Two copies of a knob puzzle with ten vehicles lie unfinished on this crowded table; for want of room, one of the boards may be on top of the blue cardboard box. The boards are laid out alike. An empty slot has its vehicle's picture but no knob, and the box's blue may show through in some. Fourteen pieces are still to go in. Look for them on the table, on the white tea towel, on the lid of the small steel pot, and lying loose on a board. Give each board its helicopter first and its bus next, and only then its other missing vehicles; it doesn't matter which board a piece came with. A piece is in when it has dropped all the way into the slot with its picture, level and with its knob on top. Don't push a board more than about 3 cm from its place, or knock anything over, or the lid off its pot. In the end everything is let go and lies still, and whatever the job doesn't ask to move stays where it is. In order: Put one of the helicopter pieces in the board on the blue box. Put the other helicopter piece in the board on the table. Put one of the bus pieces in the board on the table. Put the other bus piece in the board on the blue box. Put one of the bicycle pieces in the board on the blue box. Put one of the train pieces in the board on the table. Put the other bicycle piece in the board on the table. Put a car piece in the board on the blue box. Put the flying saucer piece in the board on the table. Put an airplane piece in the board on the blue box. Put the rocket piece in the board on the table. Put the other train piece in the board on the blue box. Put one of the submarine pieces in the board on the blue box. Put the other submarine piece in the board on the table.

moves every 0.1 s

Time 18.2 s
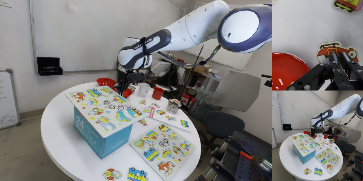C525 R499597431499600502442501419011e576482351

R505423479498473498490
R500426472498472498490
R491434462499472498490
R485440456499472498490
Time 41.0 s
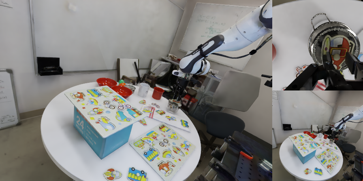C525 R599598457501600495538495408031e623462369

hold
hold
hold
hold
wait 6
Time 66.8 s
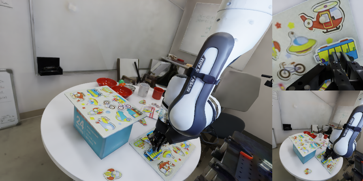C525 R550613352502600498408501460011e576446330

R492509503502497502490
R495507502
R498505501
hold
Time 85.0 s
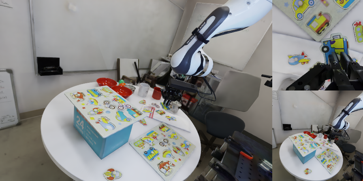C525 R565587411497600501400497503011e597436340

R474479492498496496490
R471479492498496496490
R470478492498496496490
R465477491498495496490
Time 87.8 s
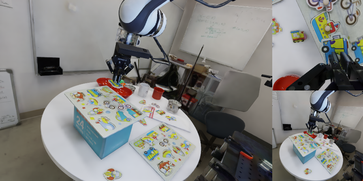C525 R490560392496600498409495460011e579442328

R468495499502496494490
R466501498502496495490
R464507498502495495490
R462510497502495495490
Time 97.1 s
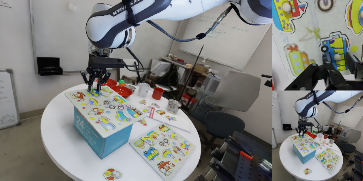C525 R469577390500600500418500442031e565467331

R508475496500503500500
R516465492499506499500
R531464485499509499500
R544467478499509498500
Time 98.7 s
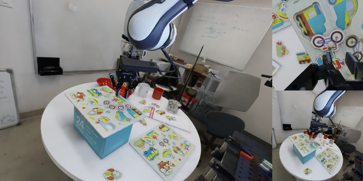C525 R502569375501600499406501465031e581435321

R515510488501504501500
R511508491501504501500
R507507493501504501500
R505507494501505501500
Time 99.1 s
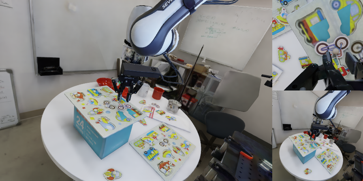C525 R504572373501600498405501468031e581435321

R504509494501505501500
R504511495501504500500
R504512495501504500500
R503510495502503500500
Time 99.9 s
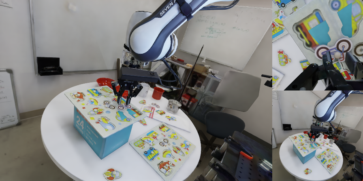C525 R505576373501600499404501473031e580437322

R503501495
R503501495
R503500496
R503498498
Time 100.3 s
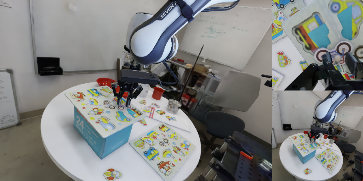C525 R505577372500600500404500473031e580437321

R502497499
R502496500
R501496500
R501496500
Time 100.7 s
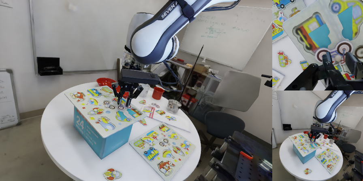C525 R505576372500600500404500473031e580436321

R501498499
hold
hold
hold
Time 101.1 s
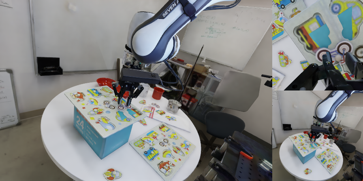C525 R505576372500600500404500474031e580436321

hold
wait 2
R500500500500500499470
R500500500500500499470
R500500500500500499473
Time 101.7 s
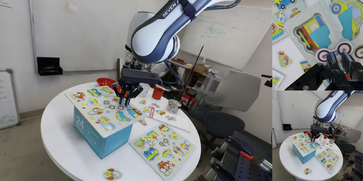C525 R505576372500600500404500473015e580436321

R500500500500500499484
R500500501500500499489
R500500501500500500489
R500500501499500500489
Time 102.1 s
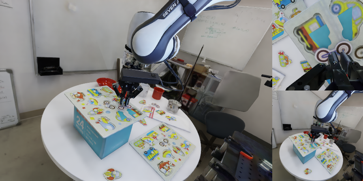C525 R505576372500600500404500473012e580436321

hold
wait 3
R499497501
R499494501
R498491500
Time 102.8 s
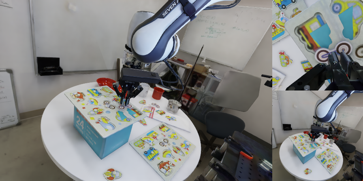C525 R506575372501600500404501474012e581436321

R499488499
R499487498500496500490
R500486498500493500490
R499487498500487500490
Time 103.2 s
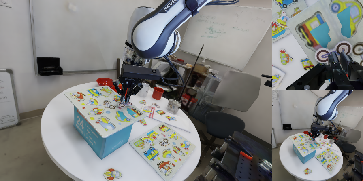C525 R505572372501600500404501471012e582434320

R499487498500482500490
R497488498500477501490
R496488497499474501490
R494489497499472501490
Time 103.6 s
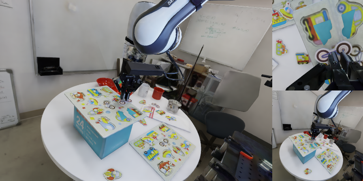C525 R504569372501600500412501452012e583433321

R493490497499471500490
R492491497500471500490
R490493497500471500490
R489494497500471501490
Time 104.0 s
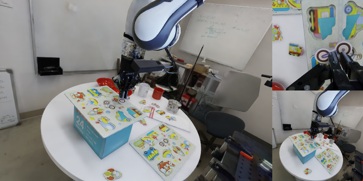C525 R502567372501600500429501429012e584433322

R489495497499471501490
R488497497499471501490
R488498497499471500490
R487500498500471500490
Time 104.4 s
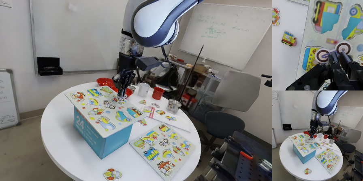C525 R500565371501600500451501413012e585433323

R486501498500471501490
R484503498500471501490
R484505498499471501490
R484507498499471500490
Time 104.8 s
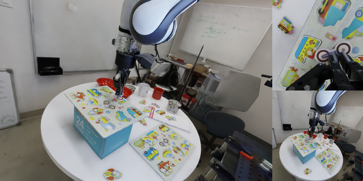C525 R497564370501600501477501403012e585433324

R483508498499471500490
R483509499499471501490
R482509498499471501490
R483510499499471501490
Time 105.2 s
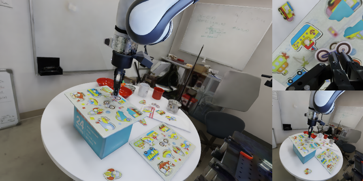C525 R494565369501600501505501400012e584435326

R484511499499471501490
R485513499499473501490
R486515499499474501490
R488516499499478501490
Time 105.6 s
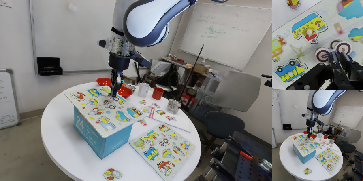C525 R492567369502600501530500405012e583437328

R490516499499481501490
R491513499499487501490
R491513499500492502490
R491513499500495502490
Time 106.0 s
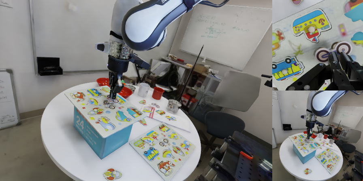C525 R492569369503600501540500408012e582439329

R490512498500496502490
R490513498500497502490
R489514499500497503490
R489513499500497503490
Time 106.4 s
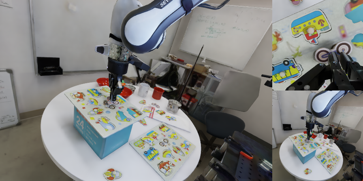C525 R493571369503600500541499409012e582440330

R489511499500498503490
R488508500500498504490
R488507500500498504490
R488506500500498504490
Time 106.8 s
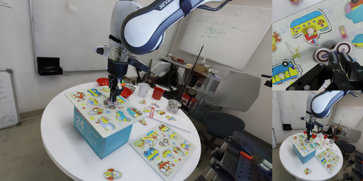C525 R493572369503600500541499409012e581440330

R488506500500498504490
R490506499500498503490
R493505499
R496503500
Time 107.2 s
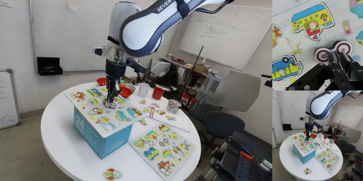C525 R490574368501600500542500409012e581442331

hold
hold
hold
hold
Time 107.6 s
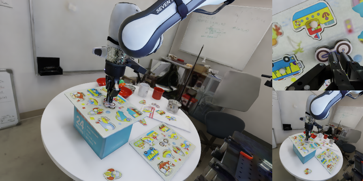C525 R490574369500600500542500409012e580442331

R501499499
R502499499
R502499499
R502499499
R502499499
R502499499
R502499499
R502499499
R502499499
R502499499
R502499499
R502499499
R502499499
R502502500
R502504501
R501505501
R500505502
R500504502
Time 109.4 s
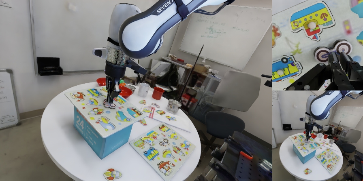C525 R490575368501600500543500410012e580442331

R499504502
R499505503
R499505503
R498505503
R498506503
R497506503
R497507504
R497508504
R497508503
R497508504
R497507504
R497507504
R497507504
R497506504
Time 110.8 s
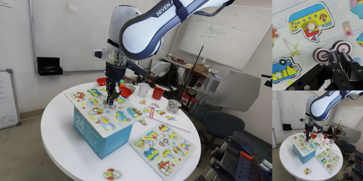C525 R491576368501600500543499410012e580443331

R497505504
R497503503
R497503503
R497503503
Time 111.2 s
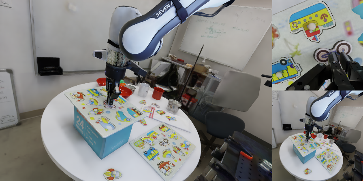C525 R490576368501600500543500410012e580443331

R498503503
R498503502
R498502501
hold
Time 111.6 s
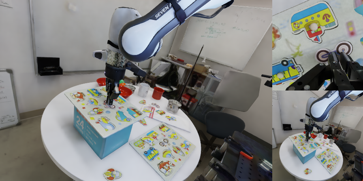C525 R490577369500600500542500409012e580444332

hold
hold
hold
R500500499500500500519
R500500499500500500519
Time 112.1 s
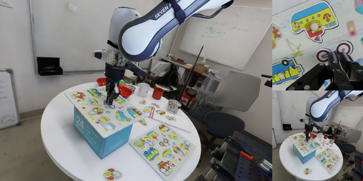C525 R490577369500600500542500409017e579444332

R500500499500500500519
R500499499500500500509
R500497500
R500496500
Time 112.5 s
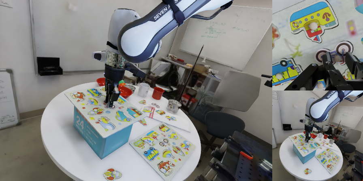C525 R490578369500600500543500410031e579444332

R501496500
R501497500
R502497500
R502497500
R502497499
R502491499
R502485499
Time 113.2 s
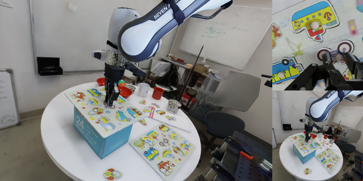C525 R489577369500600501543501409031e579444332

R510477504
R520471507
R531478516
R540487524498499498500
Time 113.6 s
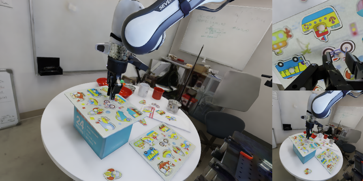C525 R491570374499600503541503409031e582440331

R541496525497498498500
R539502528497498498500
R536505529497498498500
R530504527497498499500
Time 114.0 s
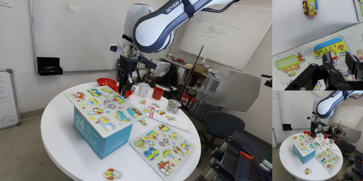C525 R502570385500600503541502409031e587439335

R528504528497501500500
R527505530497503500500
R525506528497504500500
R522511530497508501500
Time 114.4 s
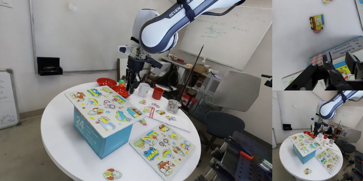C525 R510571395502600503537503407031e589439338

R519516531497512501500
R513518528497512501500
R505530522497513502500
R498541517497515502500
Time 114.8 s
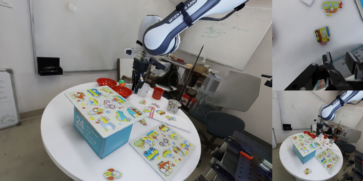C525 R516575404502600503526502403031e590442341

R494546512497515502500
R493552509497515502500
R492555508498516502500
R492551506498515502500
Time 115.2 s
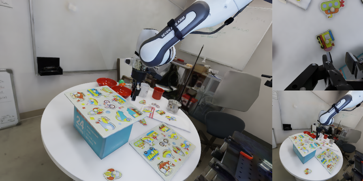C525 R517587407502600501511501401031e586449345

R491552505499516502500
R491553504499517502500
R492550504499516502500
R493548503499515501500
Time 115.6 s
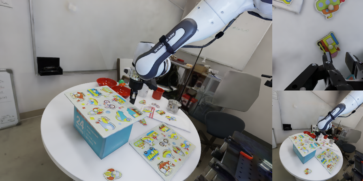C525 R517600407502600501496501400031e582458348

R493543503499514501500
R493538503499513501500
R493533503499511502500
R494526502499508502500
